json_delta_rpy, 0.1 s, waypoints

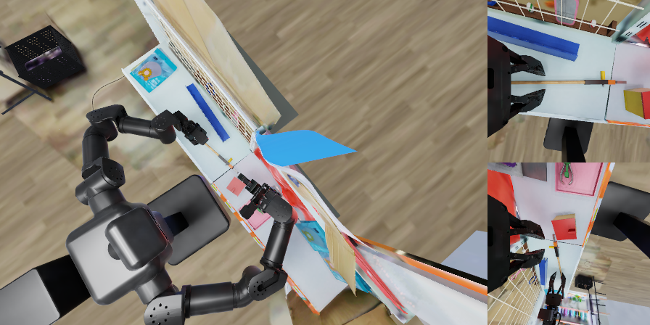R 437 -9 138, -15 59 -79, -26 75 61, 27. L 362 303 41, 6 -19 -98, -97 -26 -1, 38. Camera 418 -52 1194, 6 10 -99, 84 -55 0

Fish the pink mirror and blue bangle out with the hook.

{"right": {"position": {"x": 0.0, "y": -0.1, "z": -0.1}, "rotation": {"roll": 0.0, "pitch": 0.2, "yaw": 0.0}, "grip": 0.30}, "left": {"position": {"x": -6.6, "y": 21.2, "z": -0.8}, "rotation": {"roll": 2.3, "pitch": 0.9, "yaw": 0.2}, "grip": 0.42}}
